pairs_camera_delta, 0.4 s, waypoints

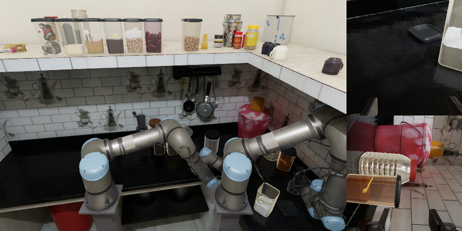R 772 339 1225, 17 -47 87, -6 -88 -46, 53. L 450 434 1307, 79 61 -5, -38 43 -82, 88. Camera 1058, 0 -88 -47

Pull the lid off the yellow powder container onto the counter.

R: position x=+23 y=-37 z=+64 rotation rx=-1.7 ry=+7.7 rz=+8.7 grip=-1 | L: position x=+0 y=+0 z=+0 rotation rx=+0.0 ry=+0.1 rz=+0.0 grip=+1
